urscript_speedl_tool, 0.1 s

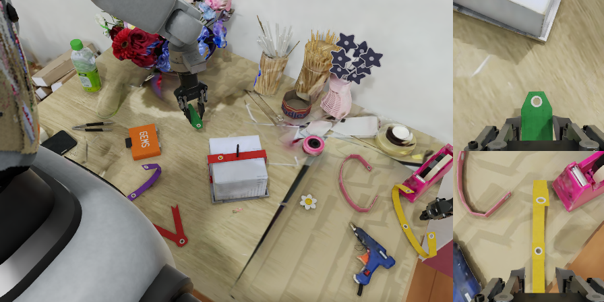R 465 734 351, -4 97 23, 99 0 14, 31. L -91 777 685, 7 99 -14, -88 -1 -48, 34. Camera 848, 0 81 59, 100 0 0

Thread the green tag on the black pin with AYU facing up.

speedl(in_tool([0.000, 0.000, 0.000, 0.00, 0.00, 0.00]), a=5) # right
rq_move(174) # right
speedl(in_tool([-0.034, -0.003, 0.030, 0.01, -0.03, 0.36]), a=5) # left
rq_move(180) # left
